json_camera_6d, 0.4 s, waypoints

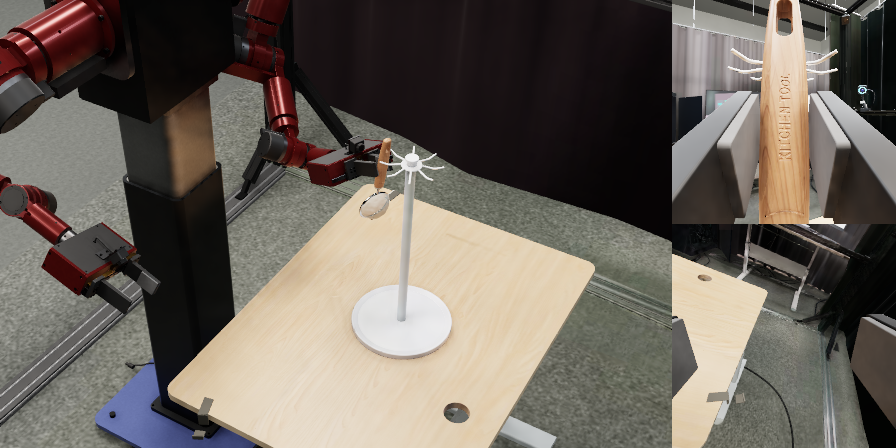R -341 119 1663, 80 58 -14, -37 29 -88, 78. L 82 -110 1854, 53 12 -84, -81 36 -46, 22. Camera 1439, 0 -78 -63
{"right": {"position": [-0.341, 0.119, 1.663], "rotation": [0.472, -0.759, -0.449, -0.369, 0.293, -0.882], "gripper": 0.078}, "left": {"position": [0.082, -0.110, 1.854], "rotation": [-0.247, -0.924, -0.291, -0.814, 0.361, -0.455], "gripper": 0.022}}

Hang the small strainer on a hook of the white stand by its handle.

{"right": {"position": [-0.341, 0.119, 1.663], "rotation": [0.472, -0.759, -0.449, -0.369, 0.293, -0.882], "gripper": 0.078}, "left": {"position": [0.091, -0.103, 1.843], "rotation": [-0.249, -0.914, -0.320, -0.799, 0.381, -0.466], "gripper": 0.000}}
